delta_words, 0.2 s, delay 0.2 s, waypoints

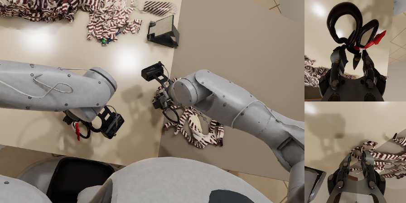R 371 844 182, -2 100 1, 86 1 50, 31. L 85 801 126, -1 100 -1, -58 -1 -82, 43. Camera 861, 37 91 20, 92 -38 0

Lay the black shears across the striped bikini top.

R right 1 up 1 tipaway 0 close 31 L left 56 up 16 away 1 cw 1 tipright 1 close 43
